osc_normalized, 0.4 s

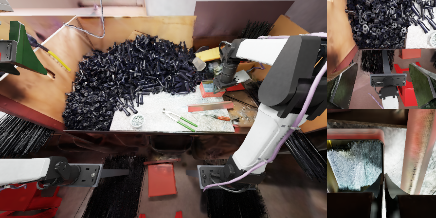R 411 -356 52, 3 -28 -96, -100 -8 -1, 2. L 272 348 309, 46 -3 -89, -2 -100 2, 87. Camera 20 -63 505, 52 1 -86, 1 -100 -1

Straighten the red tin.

[0.007, 0.020, 0.082, -0.001, 0.003, -0.004, 1.00, 0.000, 0.000, 0.000, 0.000, 0.000, 0.000, -1.00]
